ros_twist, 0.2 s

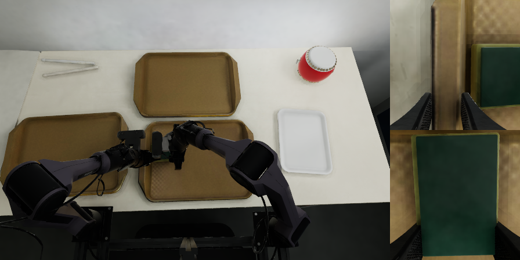R 254 56 23, 1 25 -97, 100 9 3, 56. L 221 165 38, 26 -7 -96, 7 -99 10, 27. Camera -12 -13 942, 36 -1 -93, 3 -100 2

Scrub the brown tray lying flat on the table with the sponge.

right_twist: {linear: {x: -0.139, y: -0.012, z: -0.001}, angular: {x: -0.01, y: 0.02, z: 0.00}}
right_gripper: {position: 0.015}
left_twist: {linear: {x: 0.000, y: 0.000, z: 0.000}, angular: {x: 0.00, y: 0.00, z: 0.00}}
left_gripper: {position: 0.000}
